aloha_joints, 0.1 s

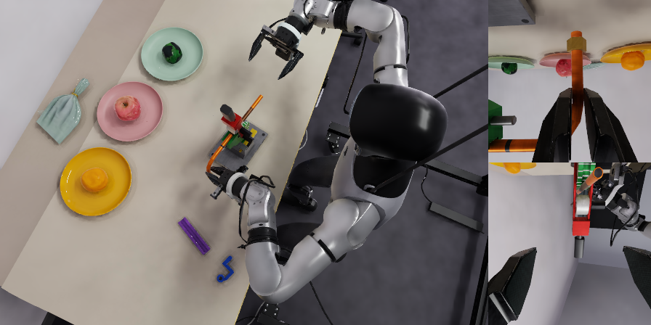R joints -83 -85 94 20 -82 21 -78, 297 -154 215, 19 96 -22, -98 19 -2, 80. L joints -64 75 -79 -33 88 0 -50, 328 115 106, 84 -16 -51, 20 98 3, 10. Camera 153 304 972, 12 -27 -96, -91 -40 0
[-1.113, 1.309, -1.377, -0.582, 1.544, 0.000, -0.871, 0.12, -1.443, -1.476, 1.641, 0.345, -1.437, 0.365, -1.369, 0.98]

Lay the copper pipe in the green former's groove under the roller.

[-1.119, 1.275, -1.378, -0.592, 1.538, -0.007, -0.909, 0.00, -1.443, -1.476, 1.641, 0.345, -1.437, 0.365, -1.369, 1.00]
